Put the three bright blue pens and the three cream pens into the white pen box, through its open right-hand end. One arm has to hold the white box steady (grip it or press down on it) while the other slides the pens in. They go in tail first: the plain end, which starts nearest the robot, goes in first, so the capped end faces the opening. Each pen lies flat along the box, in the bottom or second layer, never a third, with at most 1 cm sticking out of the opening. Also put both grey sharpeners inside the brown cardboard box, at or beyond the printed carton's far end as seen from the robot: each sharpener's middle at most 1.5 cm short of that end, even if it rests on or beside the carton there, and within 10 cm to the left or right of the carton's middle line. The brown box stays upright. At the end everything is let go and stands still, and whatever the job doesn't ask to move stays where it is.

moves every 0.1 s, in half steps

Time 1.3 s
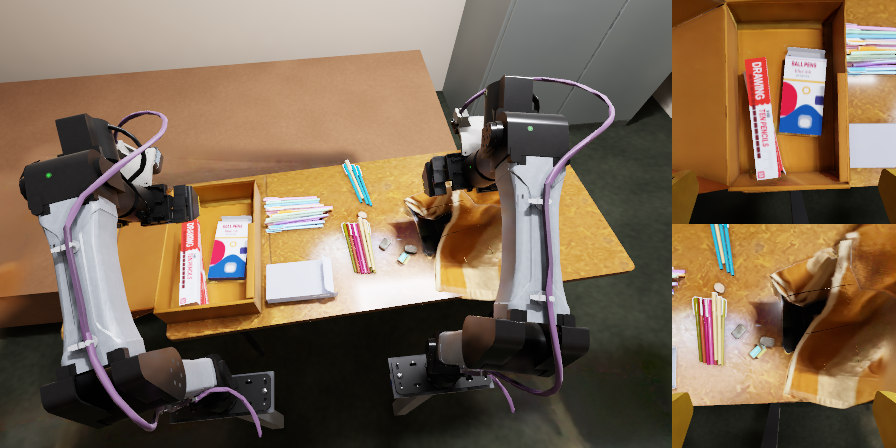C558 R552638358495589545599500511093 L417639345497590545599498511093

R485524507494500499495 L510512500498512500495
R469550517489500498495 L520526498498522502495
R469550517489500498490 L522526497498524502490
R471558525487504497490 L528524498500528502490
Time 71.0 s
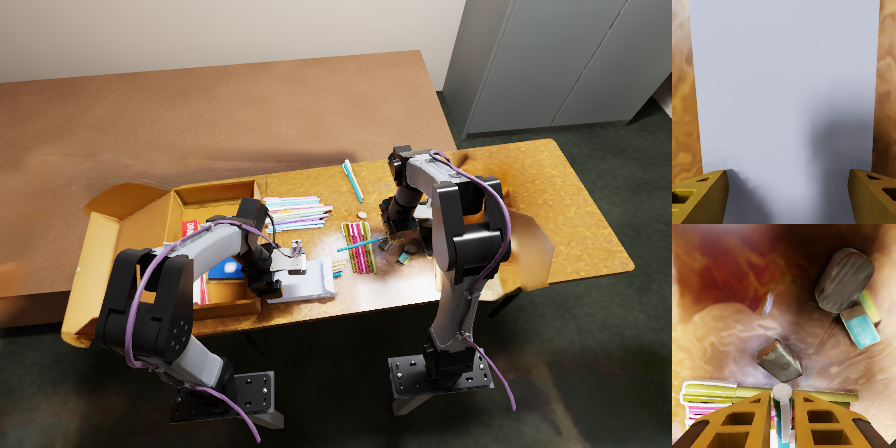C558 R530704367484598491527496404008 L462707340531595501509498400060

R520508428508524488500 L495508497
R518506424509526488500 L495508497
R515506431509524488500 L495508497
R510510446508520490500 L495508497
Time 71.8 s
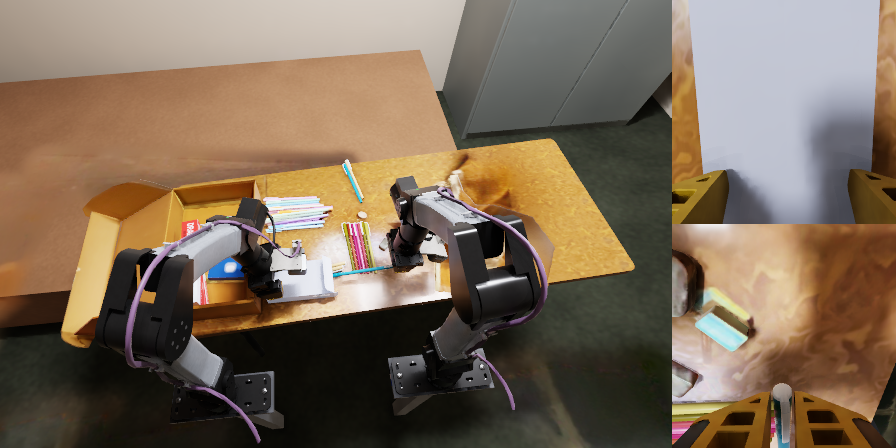C558 R532706349489599495511496401008 L462707340531595501509498400060

R496520499506506490500 L495508497
R502516502506504492500 L495508497
R496512499505504493500 L495508497
R489512496503504493500 L495508497
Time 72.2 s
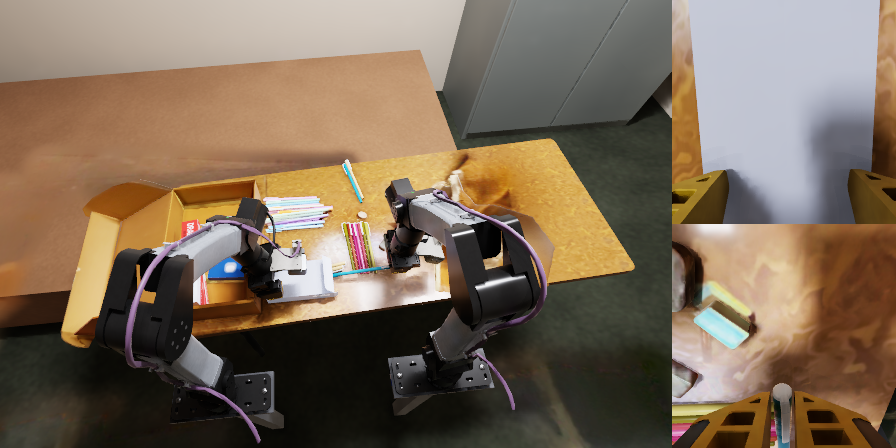C558 R530707349490599497510498401008 L462707340531595501509498400060

R482512494503502493500 L495508497
R483512496503504493500 L495508497
R487512497503504493500 L497508497
R487512499503504493500 L495508497
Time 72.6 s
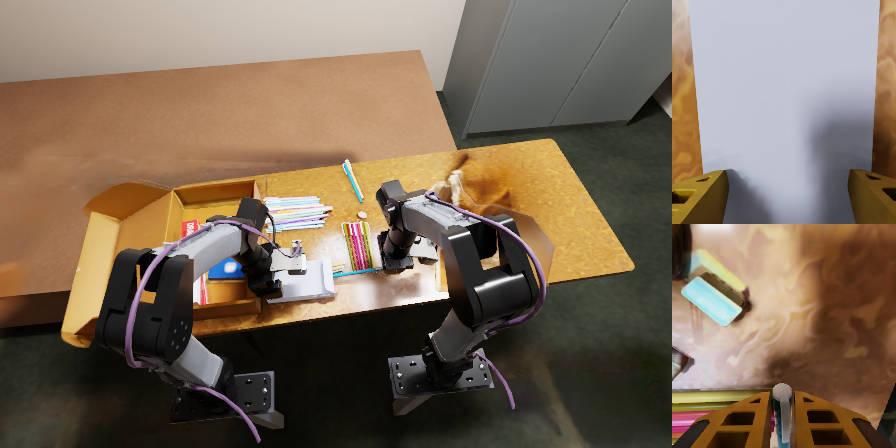C558 R527707348491599497511498401008 L462707340531595501509498400060

R487512499503504493500 L495508497
R487512499503504493500 L495508497
R492512502503504493500 L495508497
R499512504503504493500 L495508497
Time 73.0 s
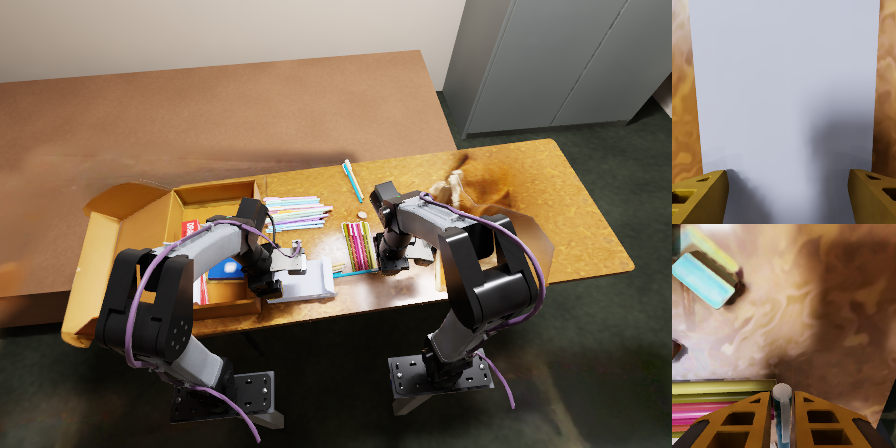C558 R525707348491600497511498401008 L462707340531595501509498400060

R501512506503504493500 L495508497
R503512505503502493500 L497508495
R503512505503502495500 L495508497
R501512504503502495500 L495508497
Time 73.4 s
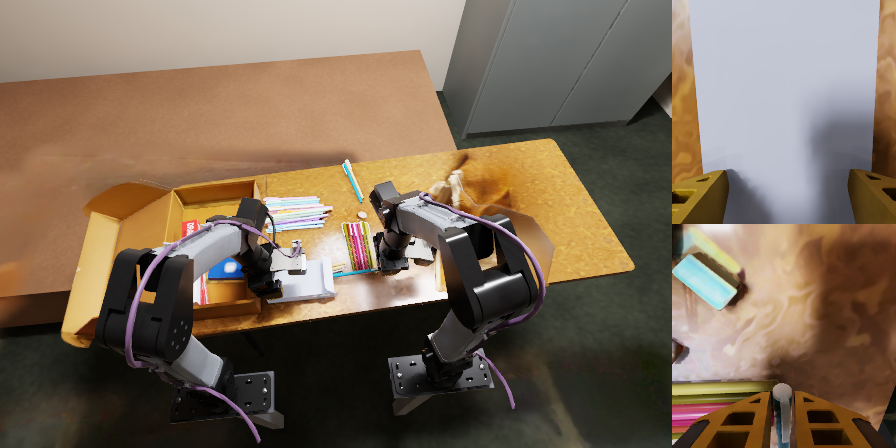C558 R525707348491600498510499400008 L462707340531595501509498400060

R502510502 L495506497
R502510500 L495508495
R503508495 L495508495
R503506493 L495508497
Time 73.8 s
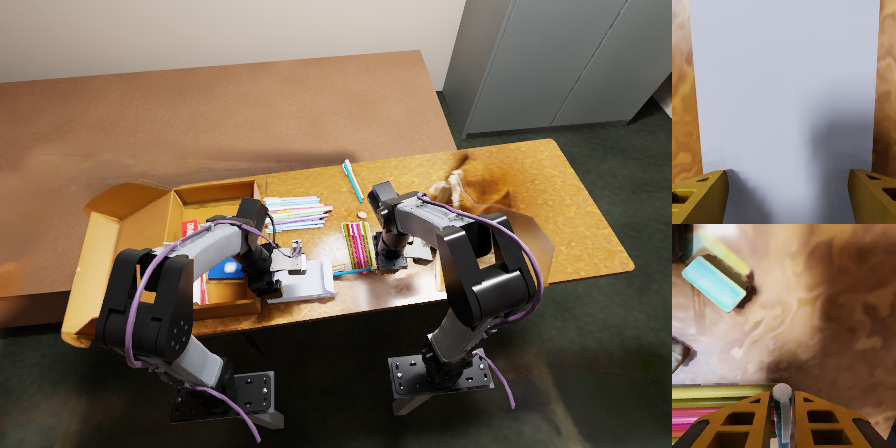C558 R525707349493600499509500400008 L462707340531595501509498400060

R503504493 L495508497
R503504493 L495506497
R503504493 L495508497
R503502493 L495508497
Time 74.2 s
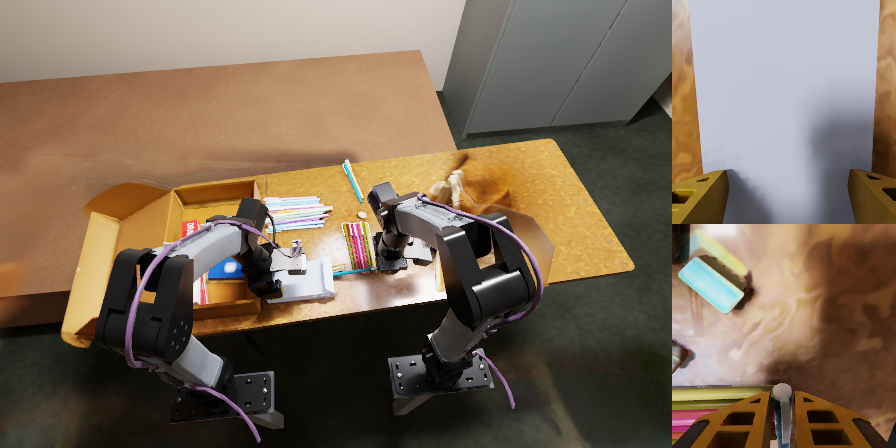C558 R525708349493600499509500400008 L462707340531595501509498400060

R503502495 L495508495
R503500495 L495506497
R503500495 L495508497
R503500495 L495508497
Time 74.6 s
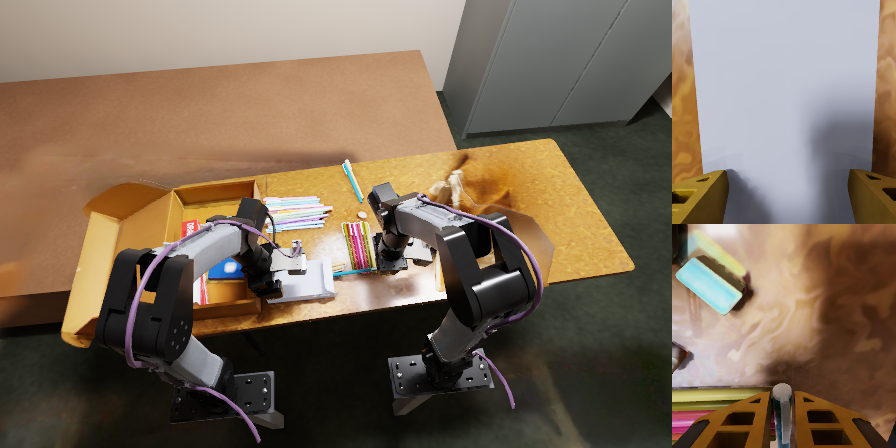C558 R525708349493600499509500400008 L462707340531595501509498400060

R501500496 L497506497
R501500496 L495508497
L495508497
L495508495
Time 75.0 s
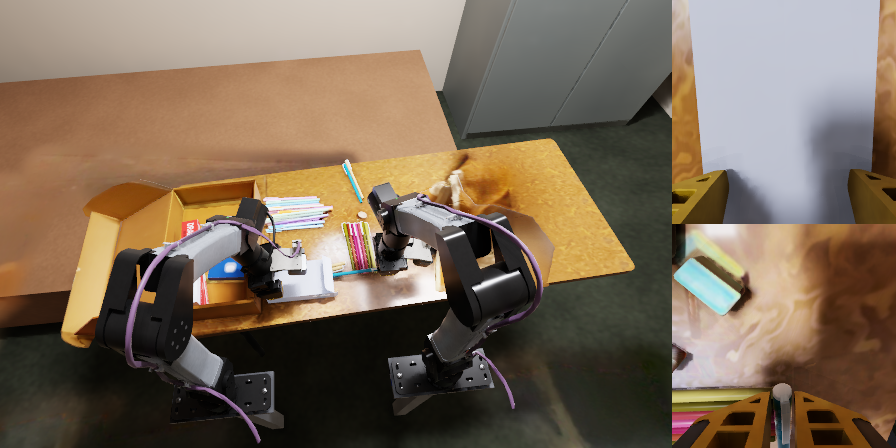C558 R525708349493600499509500400008 L462707340531595501509498400060

L495508495
L495508495
L495508495
L497508495
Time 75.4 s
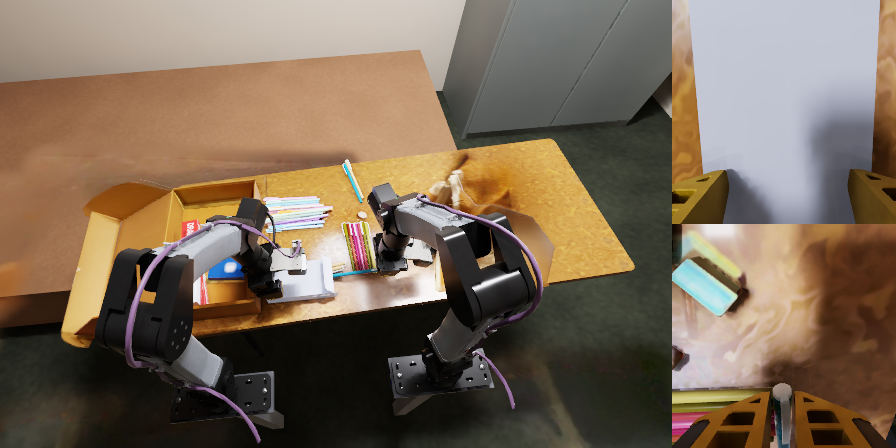C558 R525708348493600499509499400008 L462707340531595501509498400060

L495508497
L495506497
L495506497
L495508495
L495508495
L495508497
R482498500 L495508497
R463498498 L495508495
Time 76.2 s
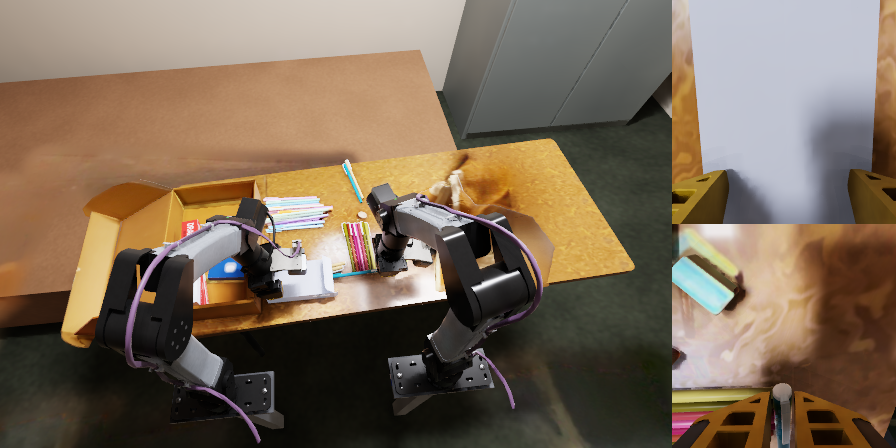C558 R524708348494600498510499401008 L462707340531595501509498400060

R448500497 L495508495
R441498503 L495508497
R439494510502506502500 L495508495
R436490515504506501500 L495508497
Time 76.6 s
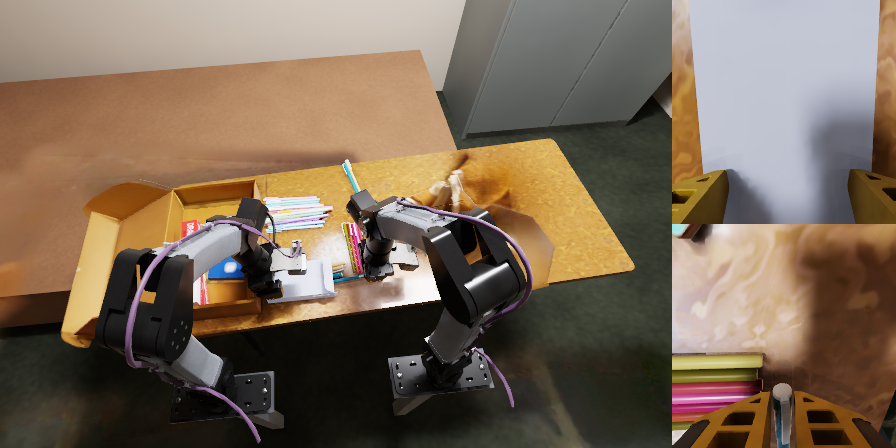C558 R516709345495600496513497401008 L462707340531595501509498400060

R436492515503506503500 L495508495
R438494514504506507500 L495508495
R438498514503502512500 L495506497
R438500514501500514500 L495508495
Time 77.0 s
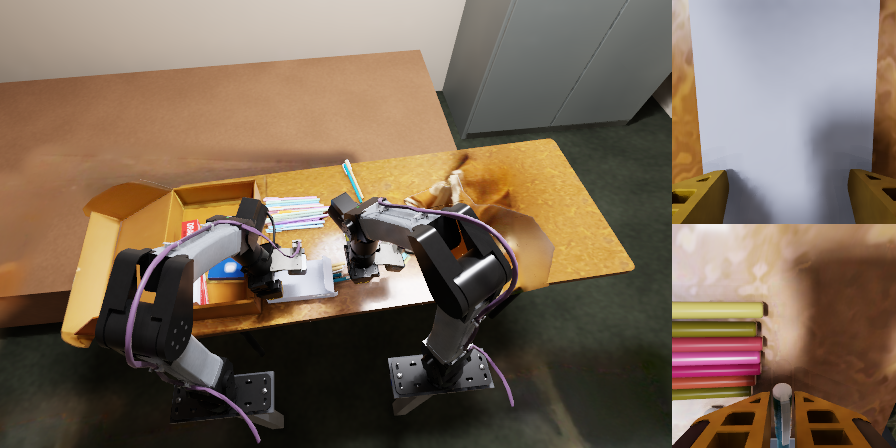C558 R509710344496600496515496401008 L462707340531595501509498400060

R446498516504500516500 L495508495
R445498519504500518500 L495508495
R445496519502500518500 L495506497
R443496519502498518500 L495506497
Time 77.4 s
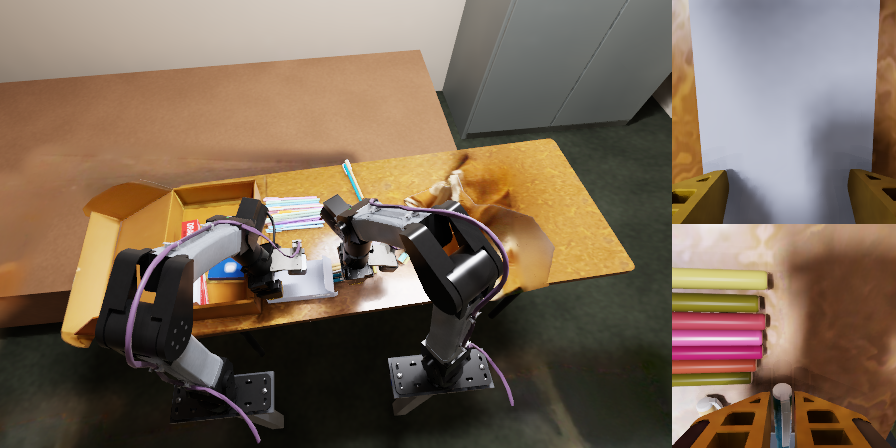C558 R505711344495600495517496402008 L462707340531595501509498400060

R449494520502500518500 L495508495
R453492519504500518500 L495508497
R453492517502500518500 L495508495
R449492518502498518500 L495508495
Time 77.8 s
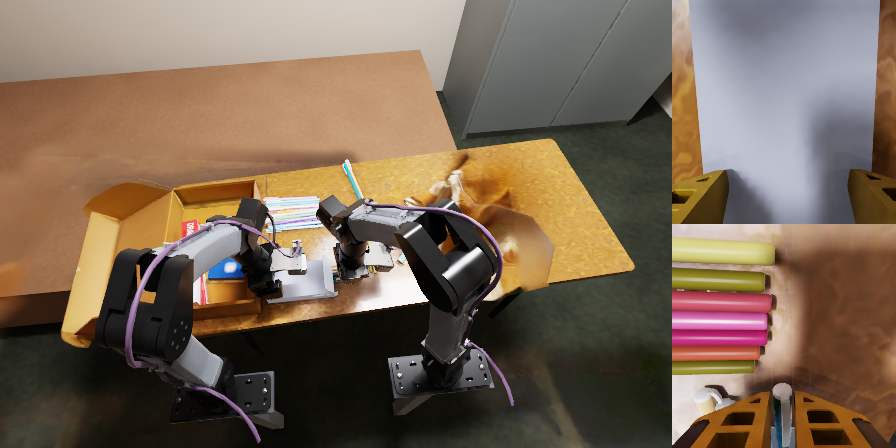C558 R502712345494600495518496402008 L462707340531595501509498400060

R445492519502498518500 L497506495
R449490518502498518500 L495506497
R455490516502500518500 L495508495
R461490517502500516500 L495508497
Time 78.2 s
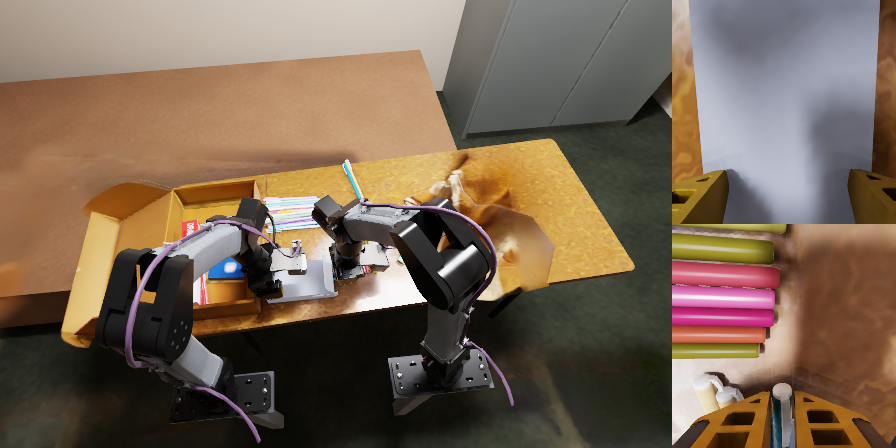C558 R500712345493600495520496402008 L462707340531595501509498400060

R465490516504500516500 L495508497
R465490516504500516500 L495506495
R465488516504500516514 L495508497
R467488516504502516511 L495508497
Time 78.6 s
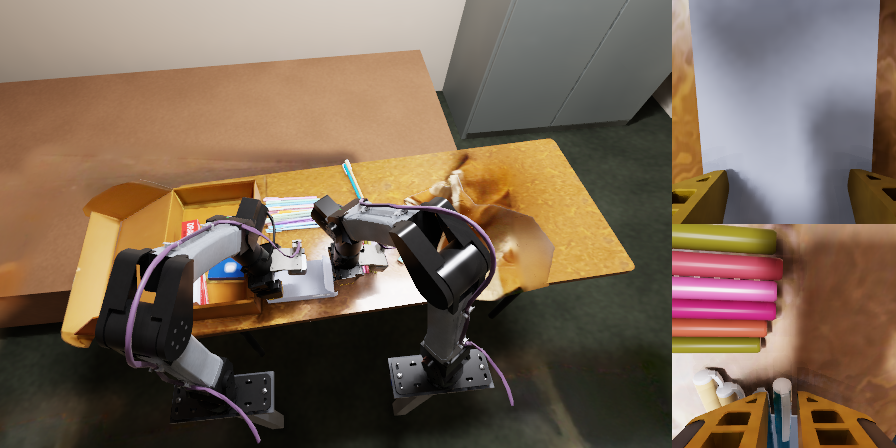C558 R499712345491599495520497402015 L462707340531595501509498400060

R471490515503502514507 L495508495
R478494513502502510500 L495508495
R489496507 L495506497
R497500503 L495508495
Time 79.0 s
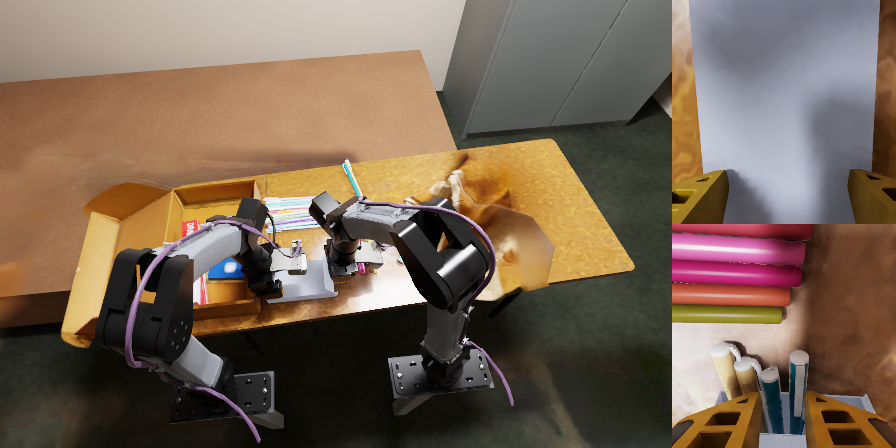C558 R496711347487599496520499402019 L462707340531595501509498400060

L495506497
L495508497
L497508495
L495508495
L495508495
L495508495
L495508495
L495508495
L495508495
L495508495
L495508495
L495506497
L495506497
R508478506500498500506 L495506497
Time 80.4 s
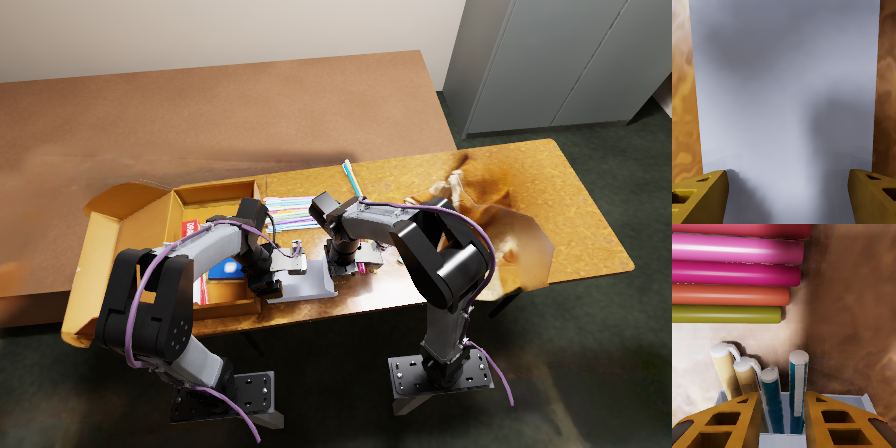C558 R496711347487599496519498402020 L462707340531595501509498400060

R517458511500498500506 L495508495
R520450524504482499500 L495508495
R526452533505466495500 L495508495
R533458536506452490500 L495508495
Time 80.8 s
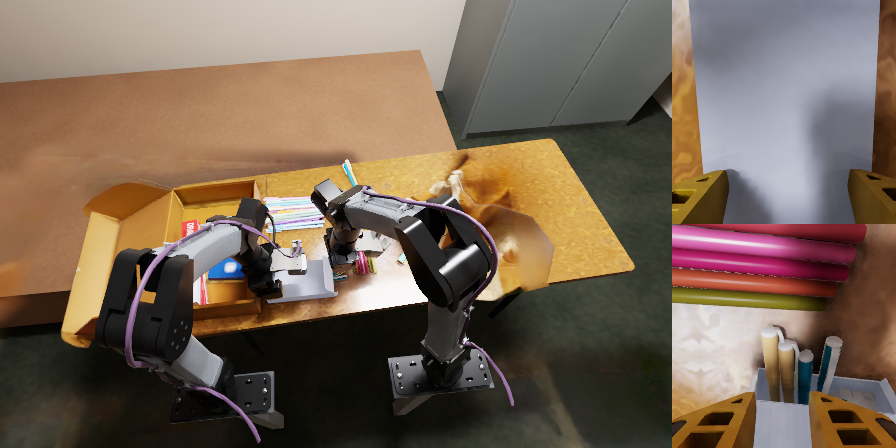C558 R495705353484599499526503403024 L462707340531595501509498400060

R536466539505444487500 L495506495
R542480540502440483500 L495508495
R547488543502438481500 L495508495
R549492542504436481500 L495506495
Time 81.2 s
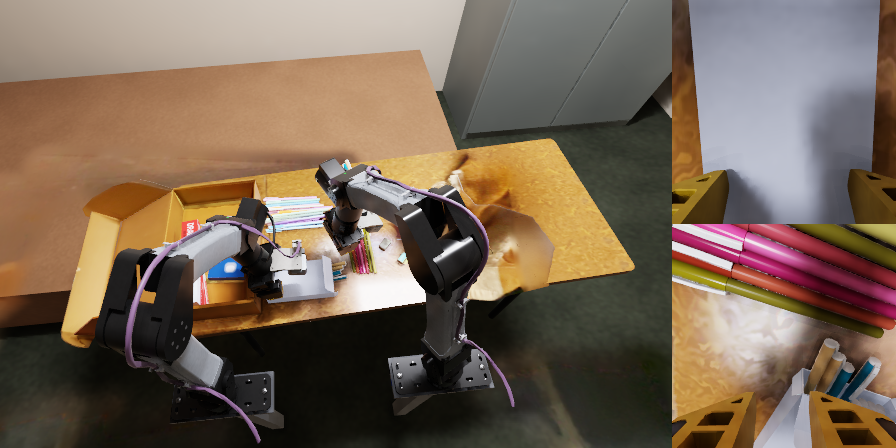C558 R496701363484599500549508413024 L462707340531595502509498400060

R549492544506436480500 L495508495
R546494541505434478500 L495506497
R544496539505434478500 L495508495
R543500537507436478500 L495506495
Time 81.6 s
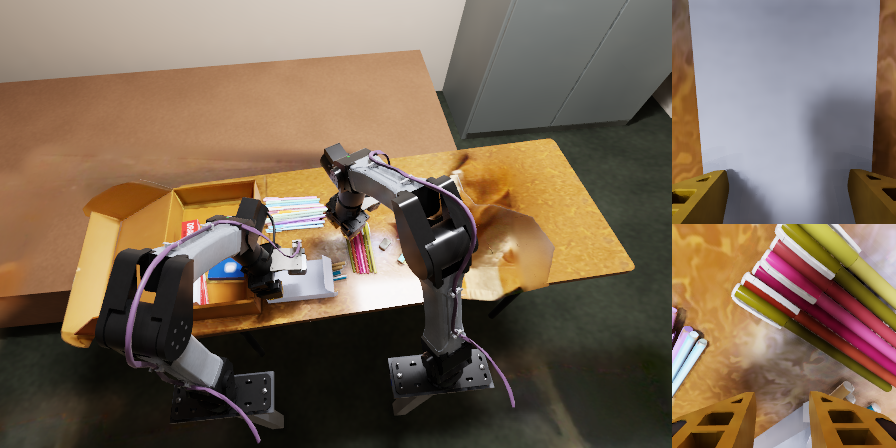C558 R498700372487599501571510431024 L462707340531595502509498400060

R545500537508436480500 L495506497
R546502541508436480500 L495508495
R546502547508436480500 L495508495
R544504549508438480500 L495506495
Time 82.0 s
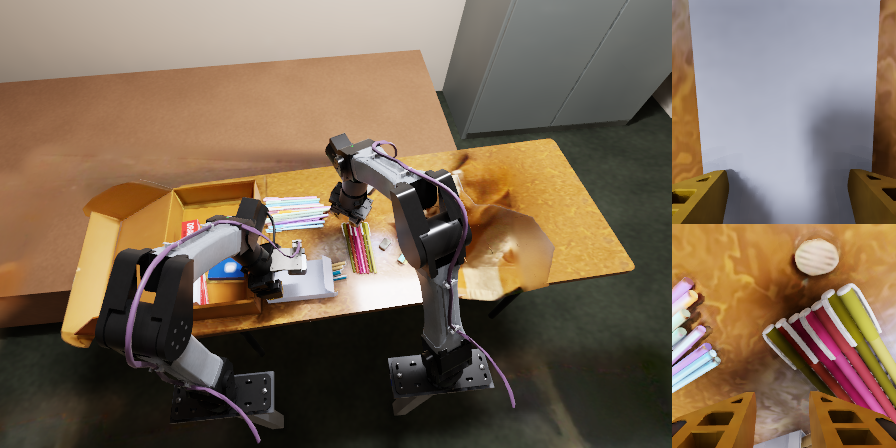C558 R501701380489599504588512454024 L462707340531595502509498400060

R544504549508438480500 L495506495
R544504548508438480500 L495506495
R542502548508436480500 L495508495
R542502548508436480500 L495508495
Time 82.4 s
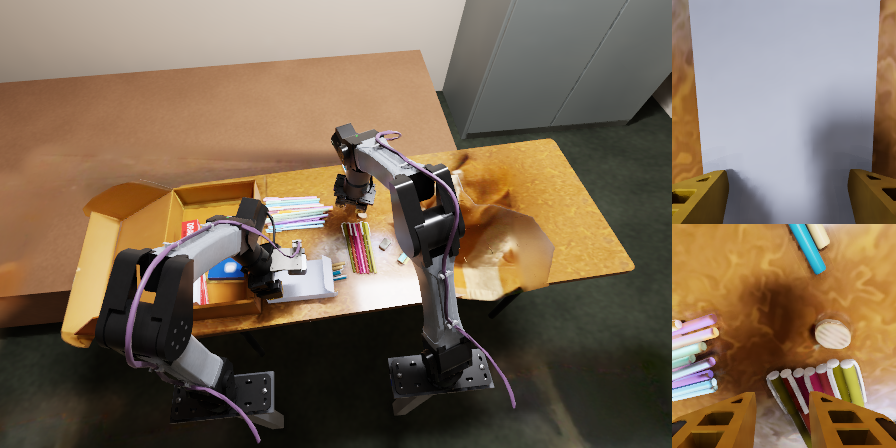C558 R503701389490599507597511480024 L462707340531595502509498400060

R539502546508438480500 L495506497
R537502528504454481500 L495506495
R536502525502458481500 L495506495
R534502521502462481500 L495508495
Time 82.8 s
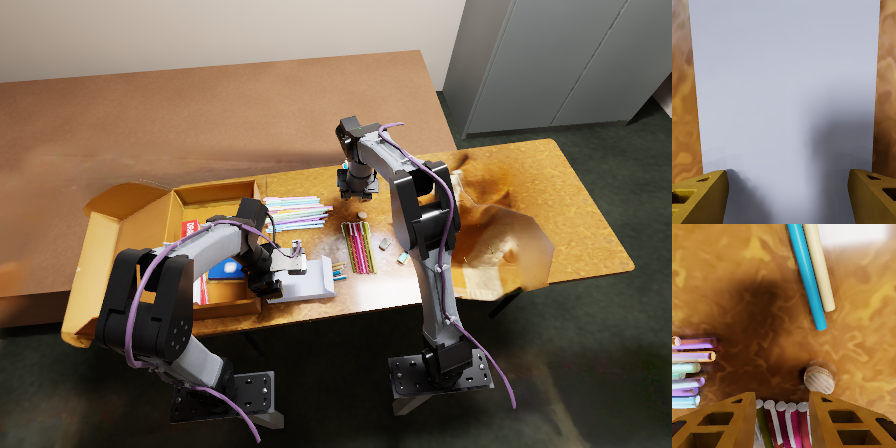C558 R505702396491599510600509503024 L462707340531595502509498400060

R532502523502464483500 L495508495
R533504517503470485500 L495508495
R529504512501474485500 L495508495
R527502512501476485500 L495508495
